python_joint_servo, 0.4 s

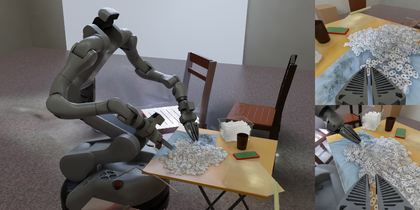R joints -76 -42 5 -130 9 -43 47, 406 -146 66, 41 58 -71, 82 -58 0, 20. L joints 56 45 20 -116 -23 40 -23, 486 90 19, 49 -56 -67, -75 -66 0, 11. Base. Camera 884 -1599 854, -33 88 -34, 94 35 0
right.servo_j([-1.320, -0.729, 0.087, -2.265, 0.149, -0.758, 0.816])
right.gripper.move(0.020)
left.servo_j([0.982, 0.787, 0.341, -2.017, -0.406, 0.693, -0.406])
left.gripper.move(0.011)
base.move(0.000, 0.000, 0.000)

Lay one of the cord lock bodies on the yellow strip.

left.servo_j([0.982, 0.797, 0.312, -2.068, -0.423, 0.743, -0.406])
left.gripper.move(0.008)
